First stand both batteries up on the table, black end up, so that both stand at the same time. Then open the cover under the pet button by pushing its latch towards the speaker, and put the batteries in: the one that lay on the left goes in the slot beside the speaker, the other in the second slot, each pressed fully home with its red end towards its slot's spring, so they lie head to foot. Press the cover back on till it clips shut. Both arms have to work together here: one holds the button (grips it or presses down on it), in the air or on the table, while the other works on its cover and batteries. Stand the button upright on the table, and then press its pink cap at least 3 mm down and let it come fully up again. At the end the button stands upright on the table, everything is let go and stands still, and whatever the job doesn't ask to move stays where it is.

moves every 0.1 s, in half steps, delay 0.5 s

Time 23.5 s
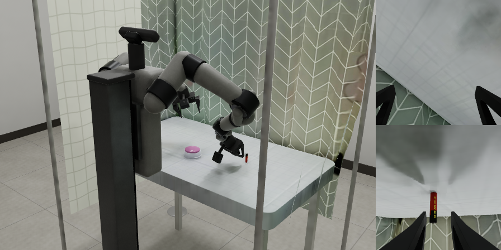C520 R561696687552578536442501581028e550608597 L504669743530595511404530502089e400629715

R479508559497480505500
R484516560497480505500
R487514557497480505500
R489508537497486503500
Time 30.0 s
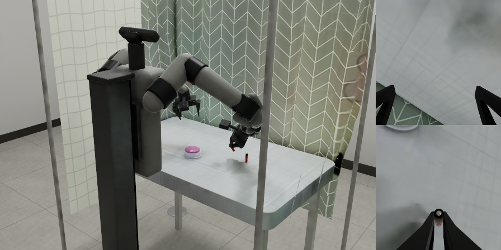C520 R550693699460574554544464582010e551613597 L503673734519598508402518511089e402620718

R493508479497518521500 L499526433515516503500e508486501
R492506481498520523500 L503518443523516497500
R490506482498518523500 L511510447522514492500
R492510481497516521500 L506520441516514494500
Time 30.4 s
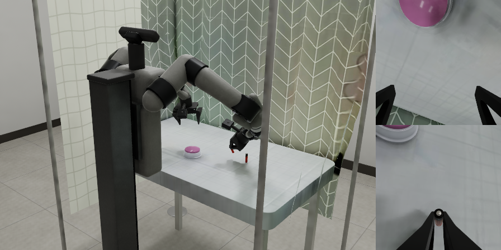C520 R550693696458568560559471575010e551613593 L503676723514598517404510526089e404619719

R493510485498514520500 L503526453516510497500e519502498
R494508489498512517500 L503522459513508497500e523490502
R495510491497512513500 L511508478515506496500
R496506493498510510500 L516498492512504493500
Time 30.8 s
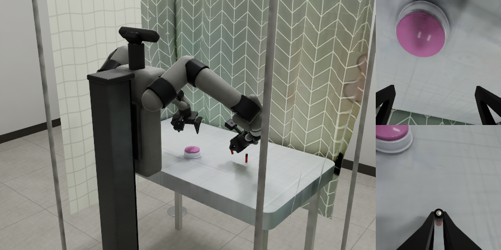C520 R549694692456562565573481566010e550613590 L502682709517594529408505539089e406620718

R496506493499510511500 L507512484510506497500e517494502
R493506495499510514500 L504514492512506498500e519488505
R493506495499508511500 L507506499512506495500
R496506495498508510500 L515498503511504494500
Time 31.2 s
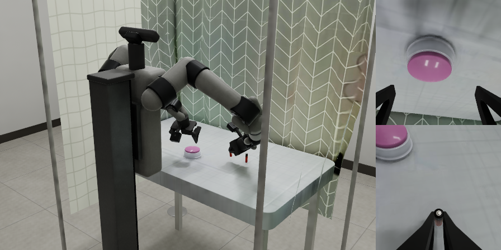C520 R549695691456558568578488561010e550614589 L502686702520591535410503543089e408621717

R499504496498508510500 L506508495507504496500
R499506496498508510500 L505508493509504498500e518494503
R499506496499508508500 L505508493509504498500e519490505
R499506496498506507500 L512500498507504496500
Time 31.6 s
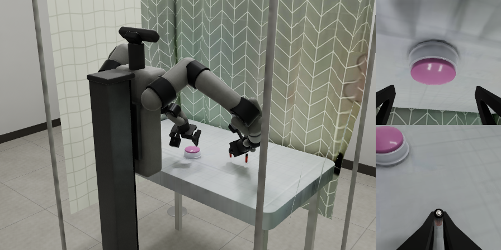C520 R548696691456555571582494556010e549615588 L502689700522588541411501546089e411620717

R497502497 L513492503503502495500
L507496499
L504496499
L504496499
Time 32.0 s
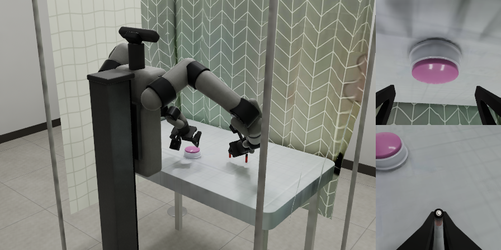C520 R548696691456553573585499552010e549615588 L502692699524586545413499548089e412620717

L504498499
L502498499
hold
hold
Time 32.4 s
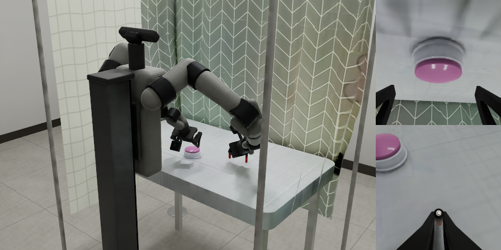C520 R548696690457553573586500551010e549616588 L503691699525585546413499549089e413620718

hold
R498510501 L506520513
R497522503 L510542525
R500522503 L511554532
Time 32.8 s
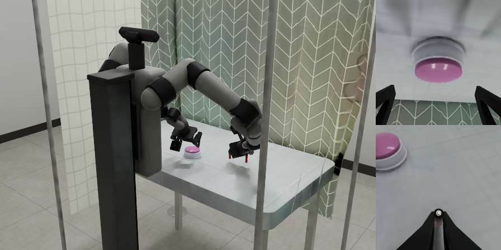C520 R548697690457553573586500551010e549616588 L503691699525585546413500549089e414620717

R497520503 L511556520
R501508504 L509546511
R504506505 L509536508
R504504505 L504524502
R503504503 L502518499
R501504502502498499519 L499510496498500501477
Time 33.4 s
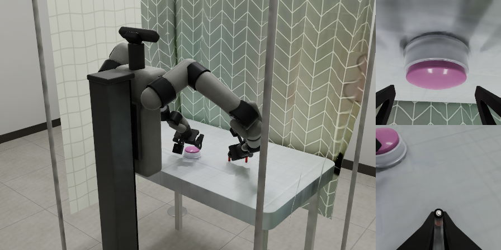C520 R548700689457554572586502550010e549618589 L506699706526584548413500549089e415622717

R503504500502498499519 L499508496498500501477
R501504502502498499513 L498506494498500501488
L498506494498500501489
L498506494498500501489
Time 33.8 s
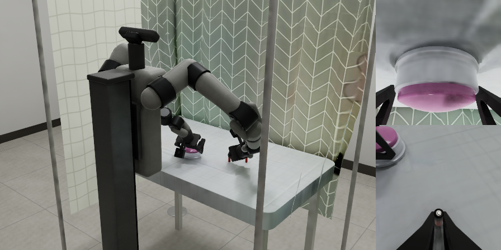C520 R548701690457553573586502550010e549618589 L508703708527584548413500549089e416624717

L498506494
L496506495
R510486481 L497492497
R522472461 L499480498
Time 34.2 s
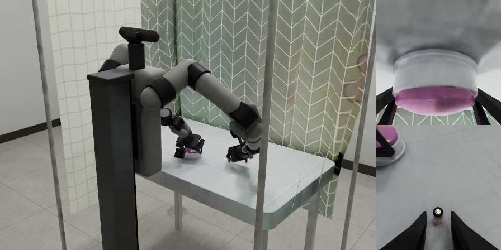C520 R548701690457553573586501551028e548619589 L508704708526584548413500549079e417625716

R521458459495488488500 L499476498481494502490
R510452474492476478500 L498474501467490504490
R495430491492472475500 L502468512466490502490
R490424490494474477500 L499466506470492501490
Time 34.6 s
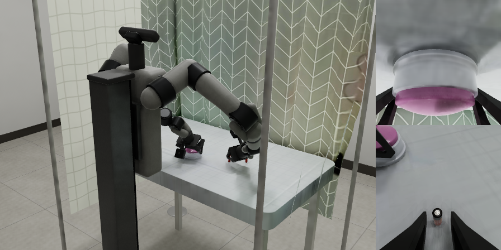C520 R548701690456553573586501552028e549617588 L508704708527584547413500549079e416624717

R494444487493480482500 L501472504479494499490
R497446487493482482472 L503472503477496498490
R487438485491478479472 L501470502470494499490
R487444490493482482486 L504470507477494498490
